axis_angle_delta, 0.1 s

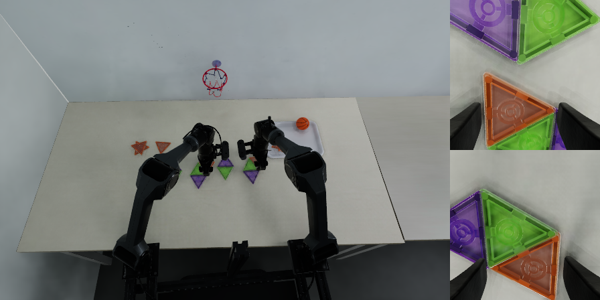R 385 -148 18, -10 -1 -100, 99 8 -10, 67. L 361 69 18, -10 1 -99, -99 -1 10, 66. Camera -126 21 1024, 49 -3 -87, -2 -100 2

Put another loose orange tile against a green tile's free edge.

right position: -0.2 -0.1 0.1; rotation: -0.84 0.40 0.37 0.4; gripper: 6.7
left position: 0.0 0.0 0.1; rotation: 0.51 0.84 0.18 0.2; gripper: 6.7
